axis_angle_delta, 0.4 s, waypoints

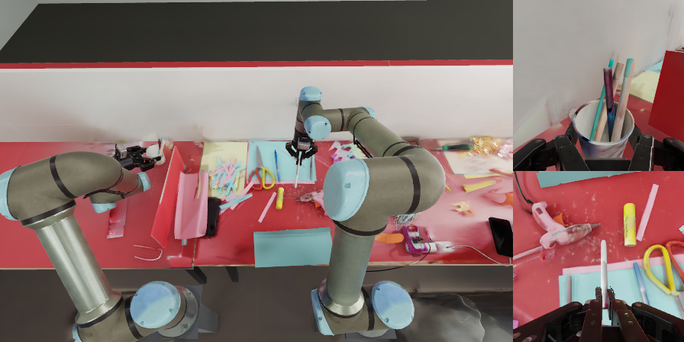R 553 -131 98, -22 4 -97, 14 99 1, 9. L 623 500 58, 62 -67 -40, -73 -68 0, 67. Camera -86 38 1041, 53 1 -85, 0 -100 -1

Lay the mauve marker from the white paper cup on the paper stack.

right position: 1.0 -0.3 -2.2; rotation: 0.50 0.66 -0.56 0.2; gripper: 0.0
left position: 0.0 0.0 0.0; gripper: 2.7
